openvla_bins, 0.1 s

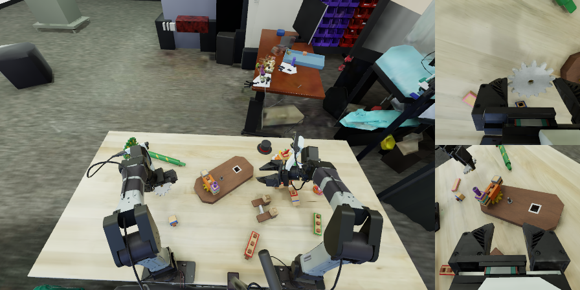R 188 126 806, -87 5 49, 41 -48 78, 58. L -258 182 834, 10 42 90, 94 -34 5, 90. Camera 865, 2 -63 -78

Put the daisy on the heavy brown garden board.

125 127 122 115 123 142 158 146 120 120 142 140 135 137
